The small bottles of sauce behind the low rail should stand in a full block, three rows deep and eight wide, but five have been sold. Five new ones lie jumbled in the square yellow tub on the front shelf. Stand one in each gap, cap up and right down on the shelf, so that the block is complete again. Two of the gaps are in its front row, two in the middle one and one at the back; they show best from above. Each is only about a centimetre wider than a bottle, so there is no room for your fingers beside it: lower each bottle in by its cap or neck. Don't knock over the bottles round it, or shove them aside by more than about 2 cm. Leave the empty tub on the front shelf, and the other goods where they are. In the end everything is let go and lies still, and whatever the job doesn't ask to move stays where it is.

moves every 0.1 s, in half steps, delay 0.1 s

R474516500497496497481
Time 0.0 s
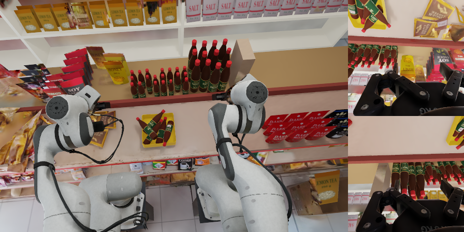C562 R558708384496586551400499494088e555668232 L409708370497586551401503488087e437669220

R449532499494492493481
R433542501492492493483
R462522502495496496493
R462522502495496496500
R451530499494494493500
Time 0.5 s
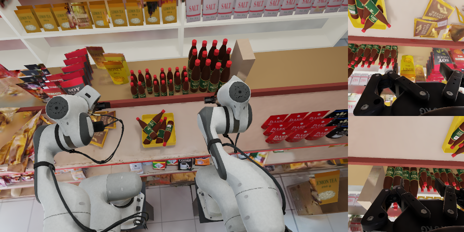C562 R547715384497589546401503488068e556666234 L409708370497586551401503488087e437669220

R433542501492492493500
R460524503497496497500
R462522502495496496500
R451528498494492493500
R434540499492490493500
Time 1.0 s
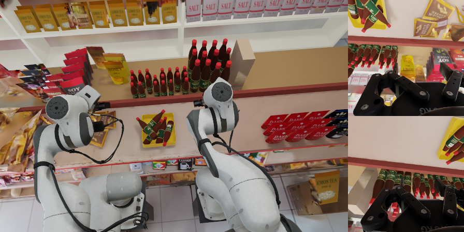C562 R535722383500591542402508481068e556662238 L409708370497586551401503488087e437669220

R460522503495496496500
R462522502495496496500
R450528501493492495500
R434540499491492494500
R460524503495496496500
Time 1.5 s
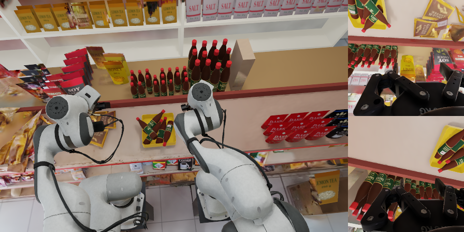C562 R521731383502593536404512474068e556656246 L409708370497586551401503488087e437669220

R462522502495496496500
R452528500493492495500
R433540501491490494500
R458524502494496498500
R463522500495496496500
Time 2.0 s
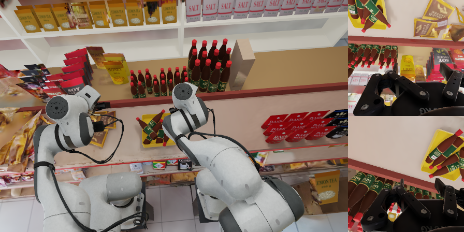C562 R509739383504595531407515467068e553649257 L409708370497586551401503488087e437669220

R451528498493492495500
R433540501491490494500
R460524508495496496500
R464520503495496496500
R453528498493492495500
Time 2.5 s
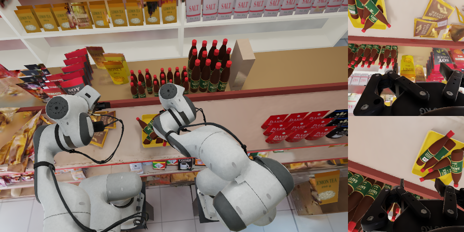C562 R497746383506596526410516461068e549644269 L409708370497586551401503488087e437669220

R435540500491490494500
R461526506495496496500
R464522505495496496500
R453526498493492495500
R434540499490490494500
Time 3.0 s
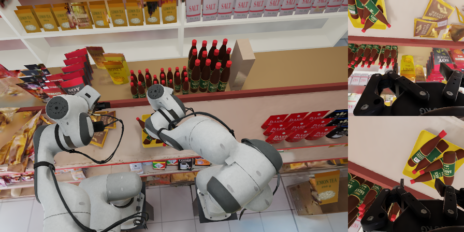C562 R485753383508597521413517453068e544641280 L409708370497586551401503488087e437669220

R461524506493496495500
R464522505494496498500
R453526498495492496500
R436540498491490494500
R461526506493496497500
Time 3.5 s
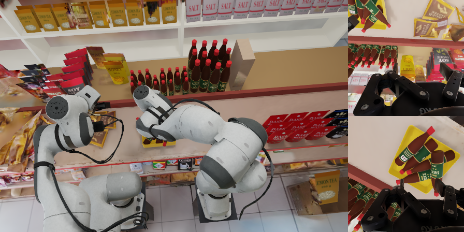C562 R472761382511598515418517446068e539641296 L409708370497586551401503488087e437669220

R465520505494496498500
R461522500495492496500
R450530495493494495500
R465524505494496498500
R474514505496496499500
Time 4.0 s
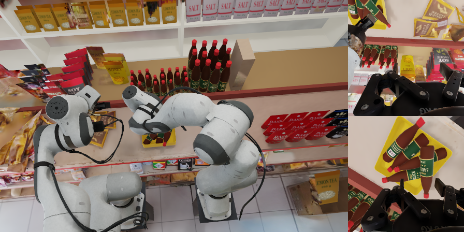C562 R461768383512599510421516440068e535644312 L409708370497586551401503488087e437669220

R477510497496496499500
R481510499494496498500
R486508503494496498500
R487508501497496497500
R486508498497496497500
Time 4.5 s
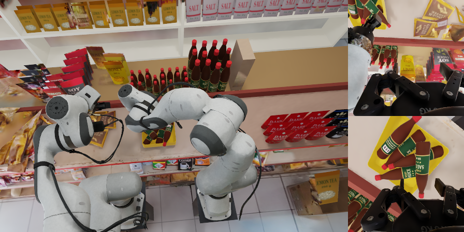C562 R456771383513599506424514437068e533646320 L409708370497586551401503488087e437669220

R486508498496496499500
R488508502496496499500
R495504502
hold
hold
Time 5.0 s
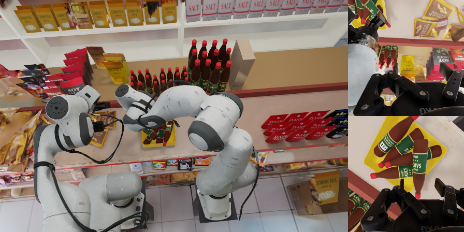C562 R454773383515599504426514434068e532648323 L409708370497586551401503488087e437669220

hold
hold
R507526488493500508482
R515552478487502516482
R516554481487502516485
R510544491494500510495
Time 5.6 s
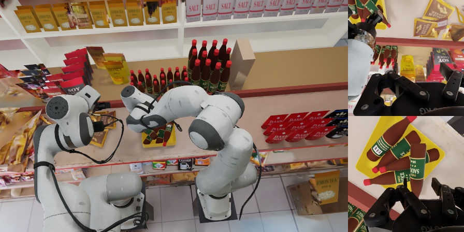C562 R456779380508600499425505434053e532649324 L409708370497586551401503488087e437669220

R499534493496500505500
R500538494
R501530498499500504500
R498522499
R501518498
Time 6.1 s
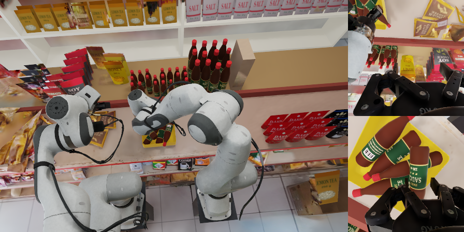C562 R457788378504600495425500434051e532651329 L409708370497586551401503488087e437669220

R500518500
R497516501
R499516502
R500516500
R499516502
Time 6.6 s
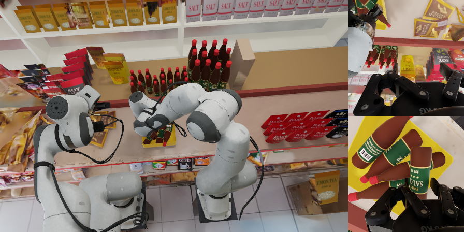C562 R457792378504600495425500434051e532652331 L409708370497586551401503488087e437669220

R497508501
hold
hold
hold
hold
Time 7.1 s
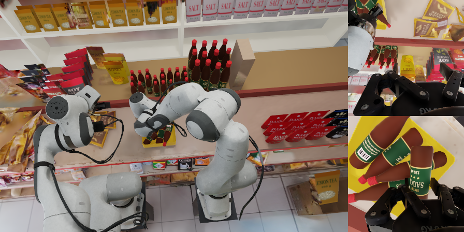C562 R457793378504600495425500434051e531653333 L409708370497586551401503488087e437669220

R502500501500500500460 L500500500500500500460
R502500501500500500460 L500500500500500500460
R502500501500500500460 L500500500500500500460
R502500501500500500460 L502500501500500500470
R504484501500500500460 L511498504500502500480
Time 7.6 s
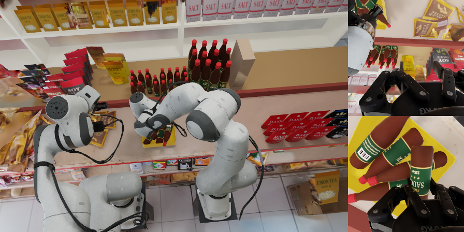C562 R457793379504600495425500434040e531652332 L409708370497586551401503488060e437669220

R504468501500500500460 L519498507500504500490
R504452500 L536498512498506499500
R505450498 L545496518497508501500
R504456500497492514490 L550494520497510501500
R502458501497484529490 L546494519497508501500
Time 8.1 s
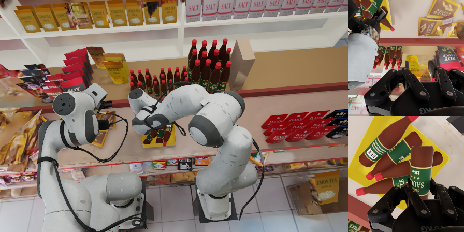C562 R457784379503600495425499433040e534649326 L417707372499587550400502494045e435667222

R506462502498482538490 L545498516496508500500
R507462499498482536490 L549496518496508500500
R504460501501482535490 L549496518498510499500
R504458506503482536490 L547494517498510499500
R508462507503482536490 L547496517498508499500
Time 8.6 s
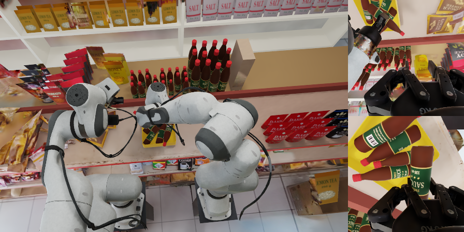C562 R459774381473596493441478422040e538644313 L429706377502588548400501502045e431663226

R508462507503482536490 L546496519497508501500
R511462511505484536490 L548496519497510501500
R511462511507484537490 L547496517497508501500
R511464511508484538490 L547496517497508501500
R512464513509486536490 L547496517497508501500
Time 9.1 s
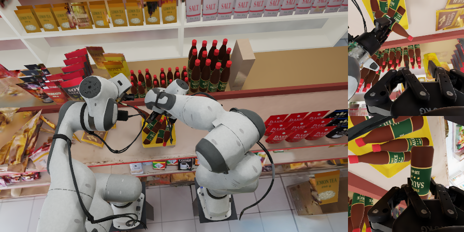C562 R461765383445583490464466413040e539642304 L441705381505589546401500511045e429658232

R514464514511486537490 L548496519496510499500
R514464512511486537490 L548496519496510499500
R516464515511488537490 L548496519497510501500
R515466517512490535490 L547494517497508501500
R515466517514492536490 L547494517498508499500
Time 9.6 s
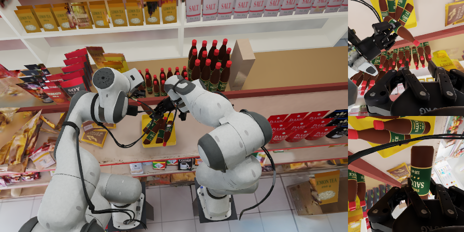C562 R465756387422562489487467406040e542641304 L454704385508590543402500520045e427653239

R515468517515492536490 L546496519498510499500
R517466518515492538490 L546502519497508501500
R517468518515492538490 L546506519
R518468520515494536490 L546512519
R518466520516496535490 L545516516
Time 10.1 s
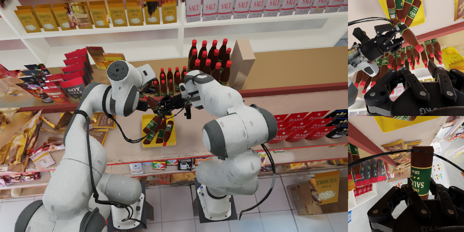C562 R470748391407535490503479402040e547642312 L466704390510591541403500525045e428648247

R518466520518498535490 L543518515
R518466520517498537490 L545516518
R515476517515500536490 L537512515
R511480515517500537490 L528510511
R503490508511500520490 L513516510
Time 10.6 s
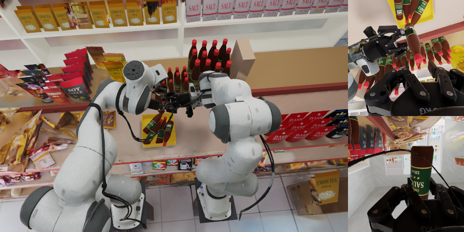C562 R474740395401505491509497400040e553645323 L476708393510591541403500525045e431645253

R500494504502500505490 L506522511
R497492501 L504524512
R496494499 L503518510
L501514507
L501514507
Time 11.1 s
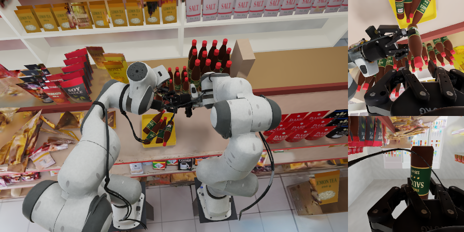C562 R474740396400500491509500400040e554647327 L478713396511591541403500525045e432644256

R501496503 L501514507
L501514507
L501512507
L500506504
hold
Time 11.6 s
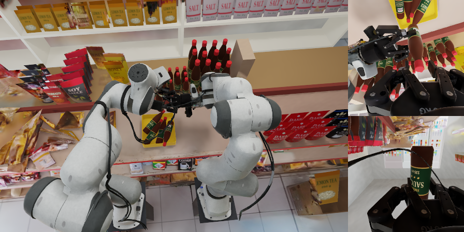C562 R475739396400500491509500400040e555647327 L478716397511591541403500525045e432644258

hold
hold
L499500497502500501460
L500500496503502499460
L498500495503500499460
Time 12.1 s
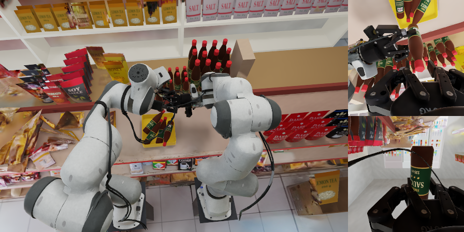C562 R475739396400500491509500400040e554647327 L478716397511590541403500525037e432644258

L499500497501500498468
L501500498498500499478
L500500500498500499481
L502500501498500499481
L502500501500500500481
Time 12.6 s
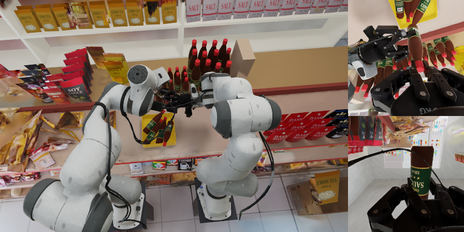C562 R475739396400500491509500400040e554647327 L478716396511590542403500525019e432644257

hold
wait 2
R500500500500500500528
R500500500500500500528
R504500500500500500528
R511502500500500500521
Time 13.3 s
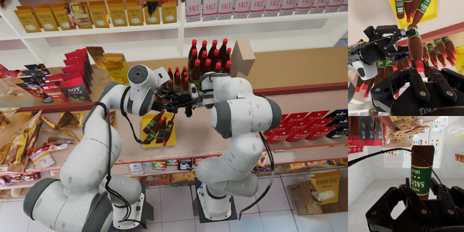C562 R475739396400500491509500400052e555647327 L478716396511590541403500525019e432644257

R540502503500500500512
R567502505
R562502506
R545506501491498485500 L502498516500502500490
R533514498483496472500 L506498528500504500490
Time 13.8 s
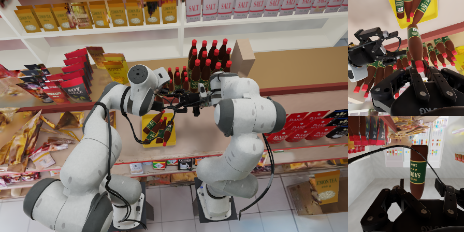C562 R486740397400501492508498400068e557647326 L478716397511590542403500526019e432644259

R540518497482498465500 L511500554500506500490
R540528492480498468500 L514500566500508500490
R529546486479500468500 L516498573500508500490
R523546486481502467500 L515498571498508499490
R513544484482504465500 L515498569500508500490
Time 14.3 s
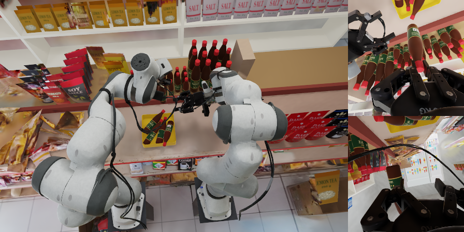C562 R495747395405528488506478403068e555644318 L481716412513590541405500531019e435641273

R507546481481504467500 L515498569500508500490
R505550483483504467500 L517498570499508502490
R505550483484506465500 L515498569497510501490
R503546482484508465500 L515498569497510501490
R499546480484510465500 L515496569498508499490
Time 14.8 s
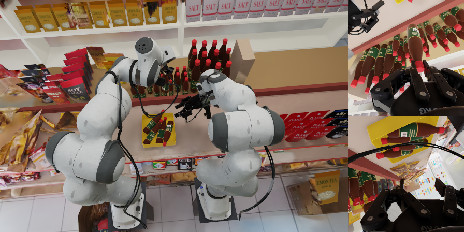C562 R497759391417554486492463408068e551642312 L485716430516590540408499538019e437641292

R499548482486510466500 L516496567500508500490
R499548482486510464500 L516498567500508500490
R496546483488512465500 L515498569498508499490
R496542483489512468500 L513498564497508501490
R498528488493508480500 L510496541
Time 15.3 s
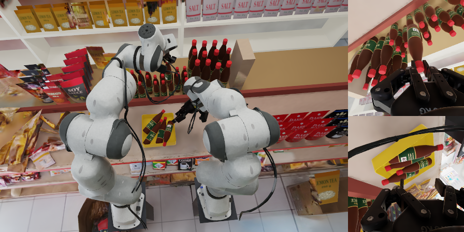C562 R496771386436575485470457415068e546641308 L489715448519590538411500545019e440645309

R500522494495506485500 L508498529500504500490
R502522494495508485500 L508496527
R497524490496506483500 L509500532498504499490
R494518493497504486500 L508502527
R499514497496504488500 L505498519500504500490
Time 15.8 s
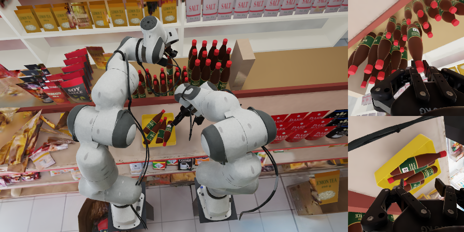C562 R495777384447583485458459419068e545641308 L491715457520591537412500547019e441649318

R501514498496506488500 L505496515
R499512497497506486500 L504498512
R500512496497506486500 L503500514
R500510496497506486500 L504500512497504501490
R501510496497506486500 L506500513
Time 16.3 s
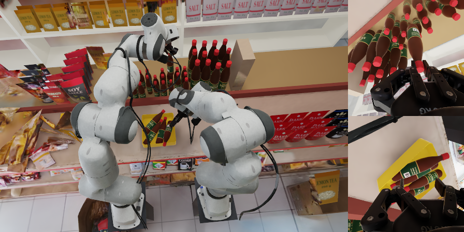C562 R495780383456588485450461423068e544642308 L492715461520591537413500549019e442651322

R500506500481544484500 L503498508
R500504500464582483500
R500502500459590484500
R500502500459590484500
R499500502459590484500
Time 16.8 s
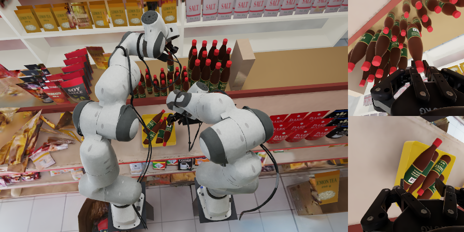C562 R495781382460590485413457476068e543642308 L493715462521591536413500550019e442652324

R499500502458590485500
R499500502478550491500
R499502502494510498500
hold
hold
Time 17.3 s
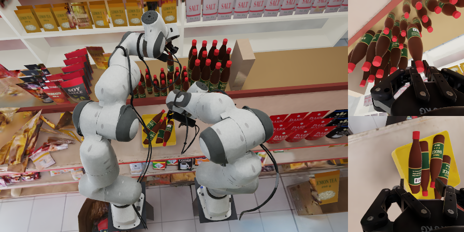C562 R495781382460590485411465529068e543642308 L493715462520591536413500550019e442652324

hold
hold
hold
hold
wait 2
R488512476500500500482 L497530503502500501490
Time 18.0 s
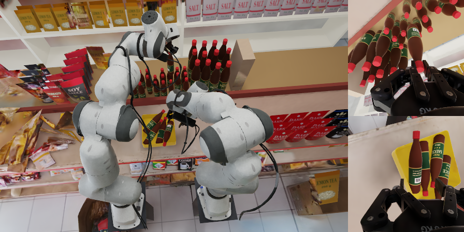C562 R495781383460590485411465529068e543642308 L493715462520591536413500550019e442652324

R476526453500500500482 L494560504504500501490
R472530448503498499485 L493568506
R477536471503500499495 L497562507
R480544490 L499560504
R479554494 L499566504
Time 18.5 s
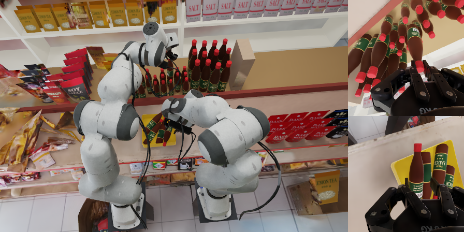C562 R490789374460590484411466529050e542643311 L492731462520591537413499550019e443653326

R478546495 L500568506
R480534496 L500566504
R484530496 L499564504
R493520497 L499566504
R497506501 L500562504
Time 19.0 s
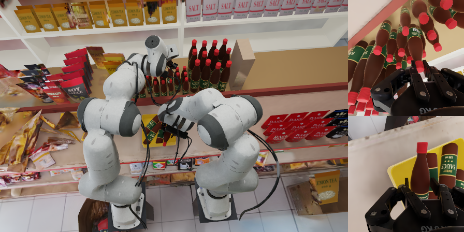C562 R486798372460590484411466529050e542646322 L492747462520591537413499550019e443656330

R499496502 L500558504
L500538504
L499528504
L499526502
L499530502
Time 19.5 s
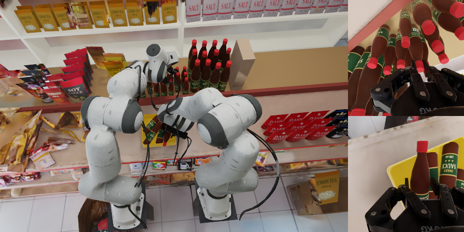C562 R486799373460590484411466529050e542646323 L492758462520591537413499550019e444659334

L500524504
L499516504
L499514504
L500516504
L500516504
